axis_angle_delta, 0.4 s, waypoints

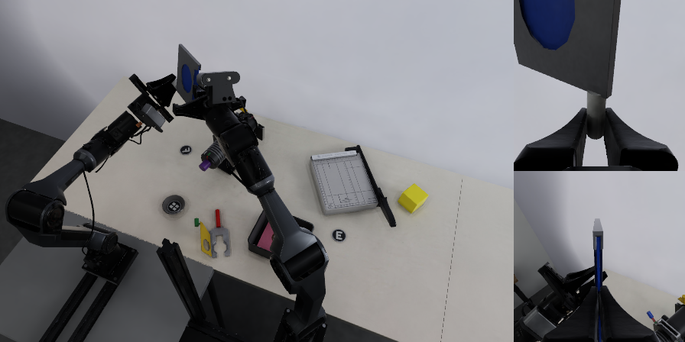R 291 84 536, 62 76 -20, 71 -65 -28, 2. L 366 203 460, 84 -44 31, 16 -35 -92, 15. Camera -275 -278 1154, 54 21 -82, 36 -93 0

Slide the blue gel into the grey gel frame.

right position: 0.1 0.1 0.1; rotation: 0.90 -0.36 0.24 0.2; gripper: 0.0
left position: 0.0 0.0 0.0; rotation: -0.90 0.42 -0.06 0.4; gripper: 0.0
